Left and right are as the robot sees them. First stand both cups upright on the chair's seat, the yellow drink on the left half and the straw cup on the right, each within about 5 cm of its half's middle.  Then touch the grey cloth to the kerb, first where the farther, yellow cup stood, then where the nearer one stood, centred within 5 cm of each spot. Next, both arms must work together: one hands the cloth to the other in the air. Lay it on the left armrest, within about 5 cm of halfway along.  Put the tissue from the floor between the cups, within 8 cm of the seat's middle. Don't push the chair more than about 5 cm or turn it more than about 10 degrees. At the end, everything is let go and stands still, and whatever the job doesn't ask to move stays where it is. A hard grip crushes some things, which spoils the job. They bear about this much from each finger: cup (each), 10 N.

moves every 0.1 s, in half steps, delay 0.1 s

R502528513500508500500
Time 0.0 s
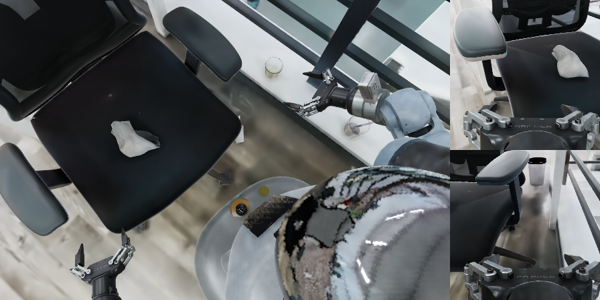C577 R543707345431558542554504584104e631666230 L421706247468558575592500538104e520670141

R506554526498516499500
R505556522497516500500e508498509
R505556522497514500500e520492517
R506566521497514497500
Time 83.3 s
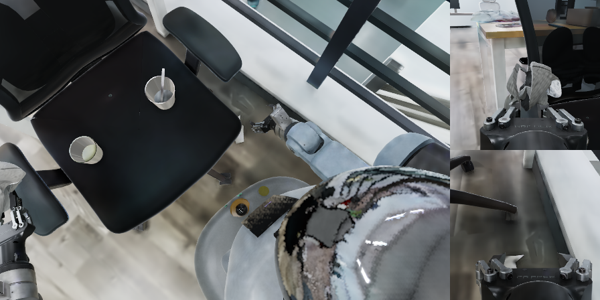C577 R528782351466579550574490566084e610692248 L379672270457534583589500546028e462657132

R482576490485510495500 Le485464487
R479578485484512497500 Le482456484
R479576485484512497500e462522536
R479574487484512497500e471520546
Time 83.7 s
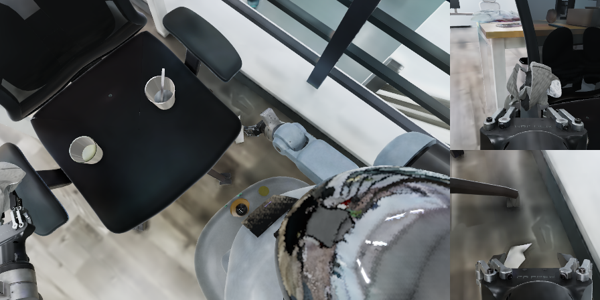C577 R524799349472586544581496559084e602697255 L379672270457535583589500546028e460653131

R482568490488508495500 L499496502
R481558489490506497500 Le487470491
R483548486491506498500e481510531 Le487468491
R491528495e503502537
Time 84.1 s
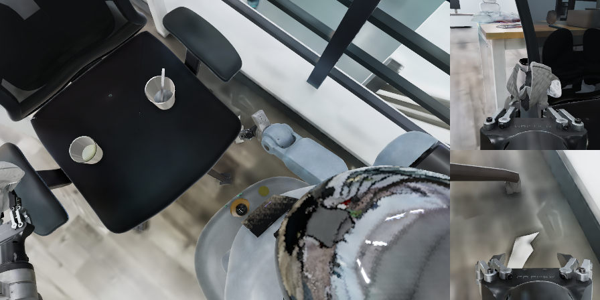C577 R521809347476589539584499555084e597700260 L379671270457534583589500546028e460651130

R494522498497500497500
R493522496496502499500
R490522494
R492520493497502500500e507500535 Le491480495
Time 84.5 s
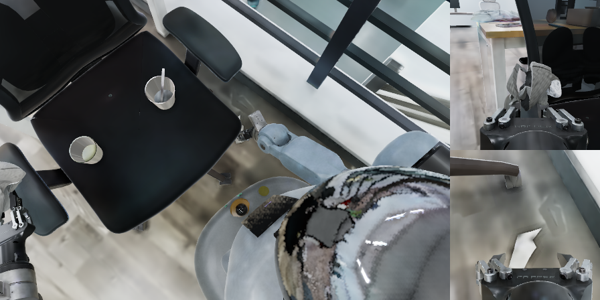C577 R520814347477590537585499553084e596701266 L379672270457534583589500546028e459649130

R494516495e513498543 Le491478495
R497514500498500499500
R494514495
R493512496497502500500e501500527
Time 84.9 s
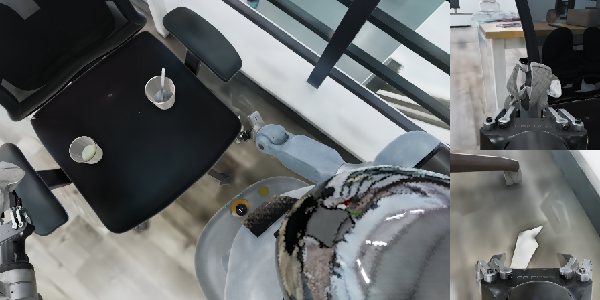C577 R519817346478591536585500552084e597700271 L379672270457534583589500546028e458647129

R492512493e505498534
R497506500
R497504497
hold
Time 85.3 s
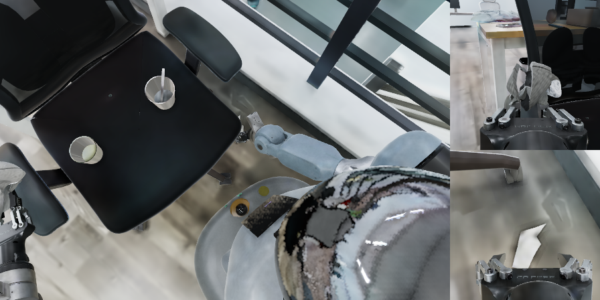C577 R518818346478591535586501551084e596700275 L379672270457534583589500546028e458647129

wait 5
R496530505498506499500 L500508500
R491560511497510497500 L500514500
R492556506497510497500 L500518500
R496556507497508497500e456506536 L500520500
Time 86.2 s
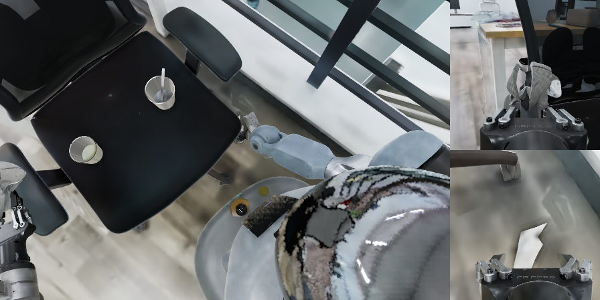C577 R516825347480591536588501548084e590702277 L379673270457534584589500546028e458646129

R494566510498508499500e445504545 L500526500
R497558516500506497500 L501524498
R499556510497504497494 L501526498
R497558513498502499494 L500530500
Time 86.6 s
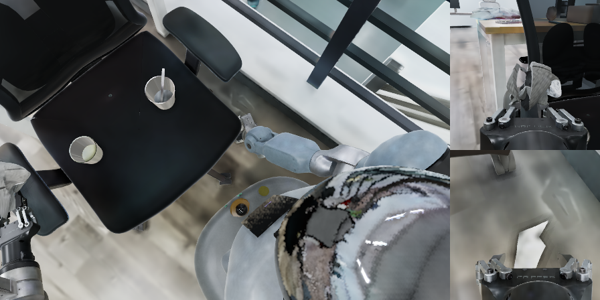C577 R515836350482592536590501543084e579703284 L379676270457534584589500546028e458646129

R497554516500500497490 L500532497
R500550513498500496493 L498524499
R505528507498500499488 L500514500500500500540
R507512501500500497488 L502506501500502500540
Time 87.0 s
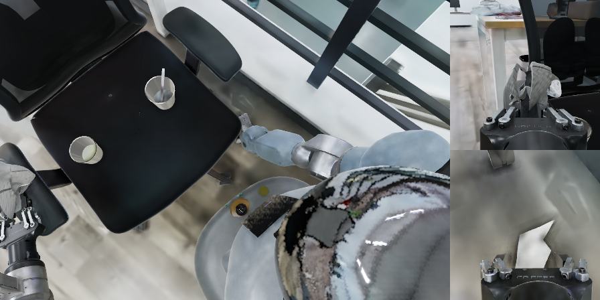C577 R512845353482592536591501542072e566702291 L379681270457534583589500546036e457646129

R508504497500500497488 L500502500500502500540
R500500497500498500488 L498502499500500500521
R496500499499498502488 L500500500500500500509
R501502498500500500488
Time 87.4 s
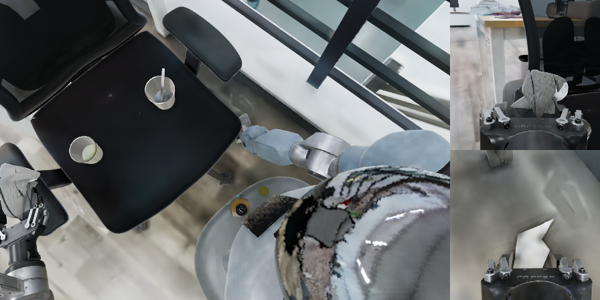C577 R513846353483592536591501542058e564701291 L379682270457534584589500546075e457646129

R503500500500500500488
R498500499500500500488
R498500499500500500488
R500500500500500500494
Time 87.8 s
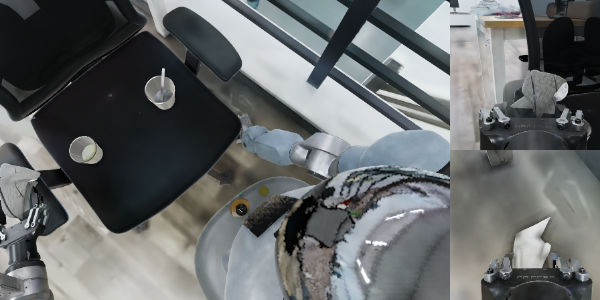C577 R514846353483592536591501542052e565701291 L379682270457534584589500546076e458646129

R500500500500500500494
R505472491500500500494 L514490475
R510444482500500500504 L526478451
R503442484e593504474 L522476450
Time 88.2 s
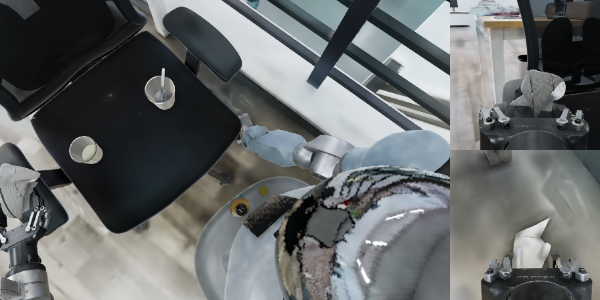C577 R517842351485592535591499542052e572702288 L381680266458534584589499545076e463647127

R494434492e578496485 L521476454
R498428493 L525476450
R502430491 L525476450
R497454495 L516484469
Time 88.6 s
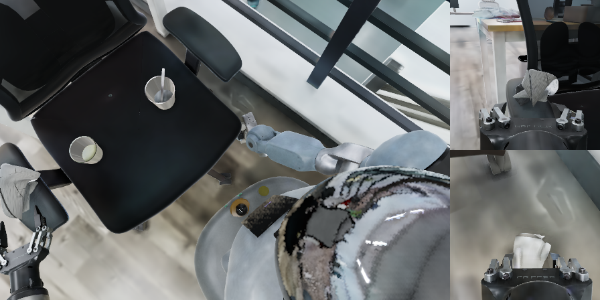C577 R518831349484592535591500542052e586702284 L386676257458534584589499545076e474646124

R497462497 L510488479
R504464495e533490507 L510492482
R506466500e536490513 L507492482
R500470500 L506494487
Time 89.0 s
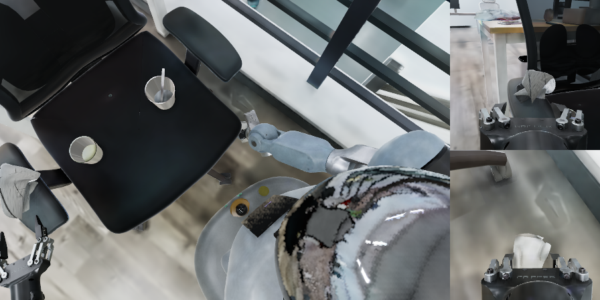C577 R518823349483592536591500542052e593701283 L388673253457534584589499545076e481645122

R498478493 L505494488
R500482494 L505496491
R504486498 L504496493
R503486500e515492516 L504496493
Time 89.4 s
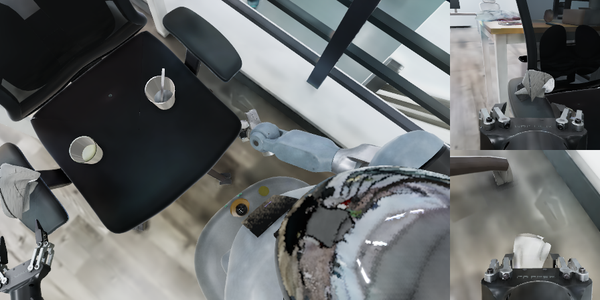C577 R518819348483592536591500543052e597699283 L389672251457534584589499546076e484645122

R504488498e516492519 L504498493
R499486502 L502498494
R496486499 L502496494
R500494497 L501498496
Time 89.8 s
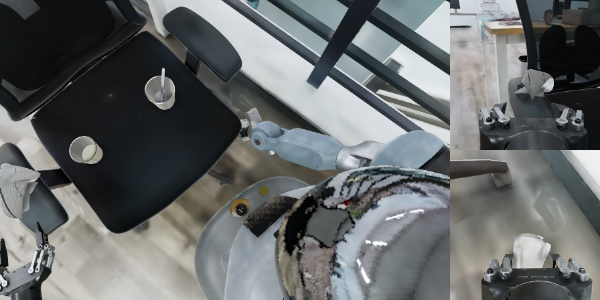C577 R519816348483592536591500542052e599698285 L389672249457534584589499545076e485644121

hold
hold
hold
R505472512505494497500
R509442526511488493500
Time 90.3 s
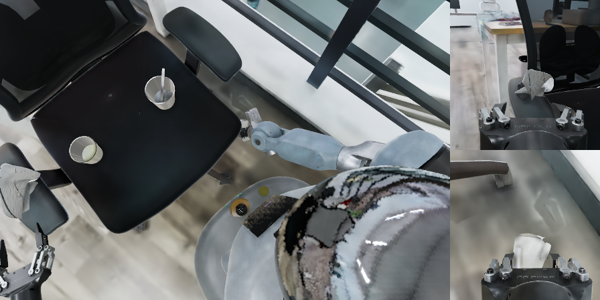C577 R519815348483592536590500543052e601698285 L390672249457534584589499546076e486644121

R507410541518482492500
R505394544521480491500
R503384539521478491500
R500382534518478492500e553460548
